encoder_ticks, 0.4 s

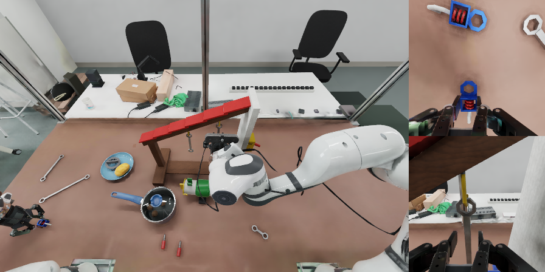R joints -17 46 86 -120 -122 93 113, 540 -62 350, 94 -2 -34, -3 -100 -1, 36. L joints 18 12 35 -149 -25 143 -5, 228 818 39, -3 -24 -97, 99 -17 1, 28. Camera 69 1 930, 63 0 -78, 0 -100 0
1854,2573,3031,688,664,3103,3332,36,2251,2184,2448,355,1758,3680,1989,28

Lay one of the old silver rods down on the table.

1845,2572,3034,686,662,3116,3323,36,2233,2145,2469,333,1803,3678,1946,0
